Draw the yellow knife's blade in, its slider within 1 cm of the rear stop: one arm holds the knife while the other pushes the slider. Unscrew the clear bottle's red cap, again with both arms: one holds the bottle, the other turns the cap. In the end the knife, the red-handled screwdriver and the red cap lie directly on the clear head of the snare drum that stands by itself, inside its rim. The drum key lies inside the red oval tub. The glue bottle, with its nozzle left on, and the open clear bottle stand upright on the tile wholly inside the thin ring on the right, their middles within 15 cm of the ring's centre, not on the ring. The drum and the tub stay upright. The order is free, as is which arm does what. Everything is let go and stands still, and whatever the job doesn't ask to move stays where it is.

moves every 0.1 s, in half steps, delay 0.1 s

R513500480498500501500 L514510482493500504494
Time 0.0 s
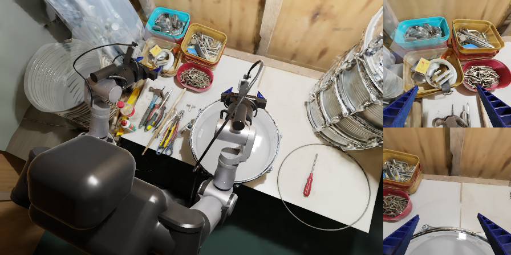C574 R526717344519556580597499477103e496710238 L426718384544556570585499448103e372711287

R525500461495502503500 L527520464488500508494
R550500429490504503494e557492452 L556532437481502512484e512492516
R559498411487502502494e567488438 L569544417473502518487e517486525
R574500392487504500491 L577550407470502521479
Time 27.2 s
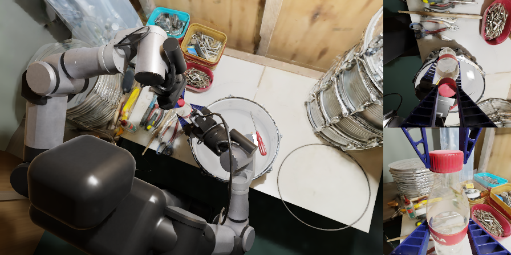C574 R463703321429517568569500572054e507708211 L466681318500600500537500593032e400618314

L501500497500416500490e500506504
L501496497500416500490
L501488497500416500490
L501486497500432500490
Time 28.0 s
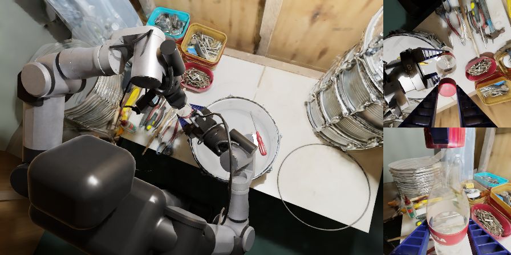C574 R463703321429518568569500572054e507708211 L466677318500600500445500583032e400616312

L503504496
L502504499
L502504499
L501504497
L503504496
L503504496
L501504497
L501504497
L502504499
L502504499
L502504499
L501504497
L501504497
L502504499
L502504499
L502504499
L501504497
L501504497
L501504497
L502504499
L502504499
L502504499
L502504499
R522494485500508500490 L502504499
R545488469500516500490
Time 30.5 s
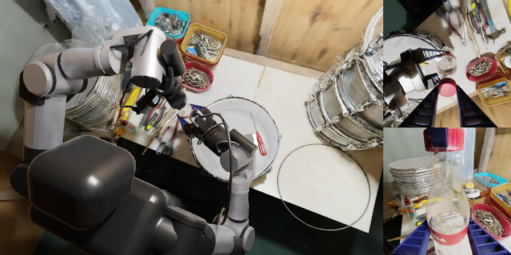C574 R464703320430517569570500572054e507707209 L466677318500600500445500584032e400617313

R579486452500528500490
R602480441500536500490
R623486442500540500490
R631494449500540500490
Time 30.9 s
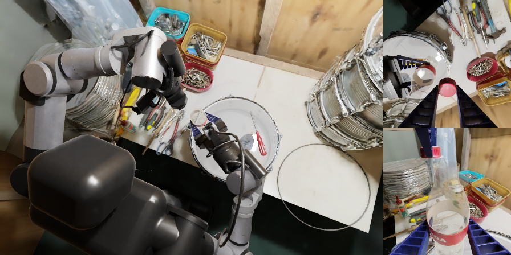C574 R478700312442517580581500559054e505705195 L466677318500600500445500584032e400617313

R638500454500542500490 L514518502501502497490
R637500457500542500490e457496459 L528538502504504494490
R640502458500542500490e461500475 L539562503505506493490
R640502458498540501490 L547574506505508493490e522554514
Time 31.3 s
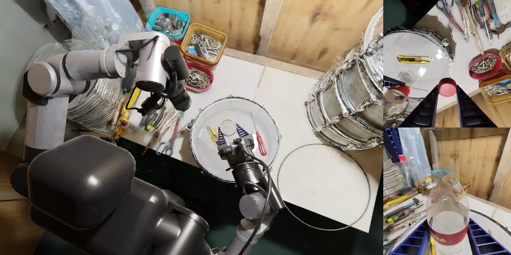C574 R508698301471517594596500530054e497702181 L471682318504600502447500585032e401620314

R640502458498542501490 L549580505505510491490e524562513
R640502458500542500490 L552578501503508487490
R639504456500542500490e487506502 L551576504504508489490
R641504455501542502490e494508510 L549580505505508491490
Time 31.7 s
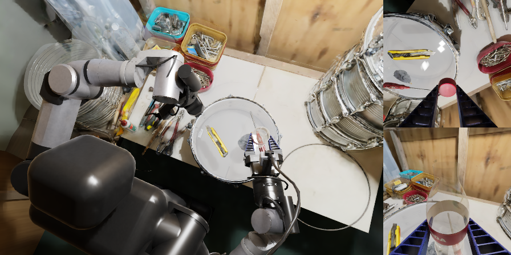C574 R537698293499517598600499501054e494701178 L482698320512599506453501588032e406630316

R639500456501540502490 L549578509506508490490
R639502456501540502490 L546578508506508490490
R637502457500540500490 L537572507505506491490
R637504457500540500490 L525568506504506494490e511552499
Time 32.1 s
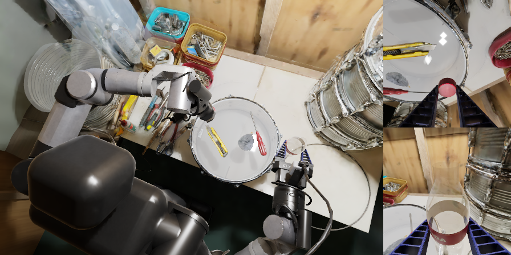C574 R562699285524517596597500475054e495702179 L491712321519598509459500591032e410638315

R634520459500542500490 L513554505e510544497
R631536458500546500490e505526547 L510542497
R606574461501548502490e479540562 L508534503
R586598467504548503490 L502540504
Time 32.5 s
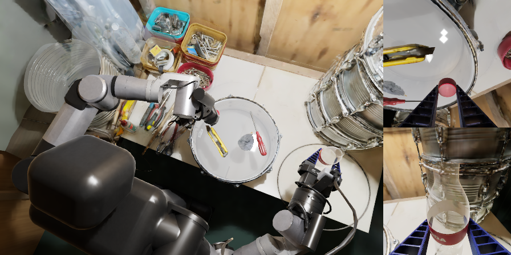C574 R593704275557517581582498443054e497705187 L496724321522597510461500592032e412647314

R556626479502542504490 L500540504
R539632485501540502490 L497540504
R522622491500532504490 L497524504
R515600495502526504490e479514548 L496508502
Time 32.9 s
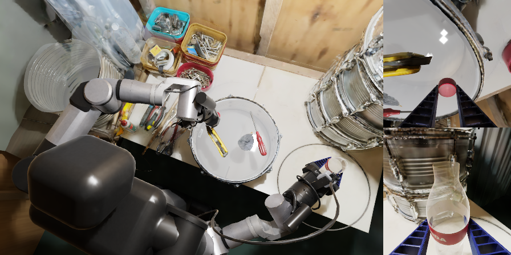C574 R605724269577516561562498422055e489713200 L496731321522597510461500592032e413650314

R511572495501514502490e503502510
R499566503
R500554500
R496556500
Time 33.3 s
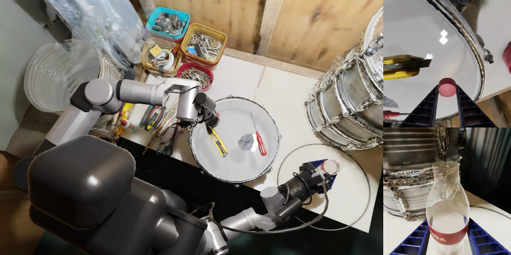C574 R608741268584516552553500415055e489714204 L496732321522597509461500592032e413651314

R496536502
R496518502
R496506502
R496506502
